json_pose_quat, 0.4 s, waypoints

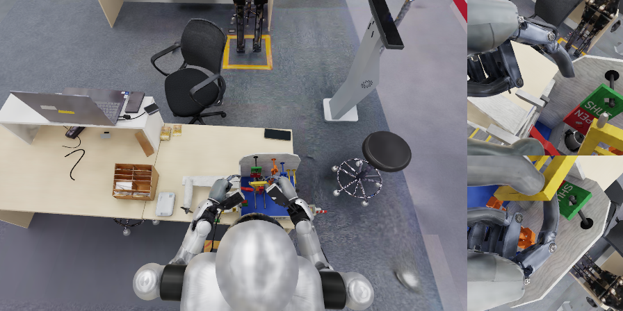R 386 -61 335, 21 86 -48, 96 -10 25, 8, tips 41 133 93, 40 146 114, 15 109 55, -1 115 59, -24 114 57. L 374 46 311, 31 -78 -55, -93 -13 -34, 62, tips 46 -110 106, 47 -171 129, 17 -105 64, 1 -110 63, -23 -110 63. Camera -19 39 1316, 47 3 -88, 4 -100 -1
{"right": {"position": [0.386, -0.061, 0.335], "rotation": [0.257, -0.593, -0.621, -0.443], "gripper": 0.008, "thumb": [0.041, 0.133, 0.093], "index": [0.040, 0.146, 0.114], "middle": [0.015, 0.109, 0.055], "ring": [-0.001, 0.115, 0.059], "little": [-0.024, 0.114, 0.057]}, "left": {"position": [0.374, 0.046, 0.311], "rotation": [0.179, 0.610, -0.633, 0.442], "gripper": 0.062, "thumb": [0.046, -0.110, 0.106], "index": [0.047, -0.171, 0.129], "middle": [0.017, -0.105, 0.064], "ring": [0.001, -0.110, 0.063], "little": [-0.023, -0.110, 0.063]}}

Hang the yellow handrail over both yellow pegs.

{"right": {"rotation": [0.256, -0.593, -0.621, -0.444], "gripper": 0.000, "thumb": [0.042, 0.133, 0.094]}, "left": {"position": [0.369, 0.052, 0.311], "rotation": [0.169, 0.608, -0.625, 0.458], "gripper": 0.085, "thumb": [0.048, -0.103, 0.111], "index": [0.048, -0.184, 0.126]}}
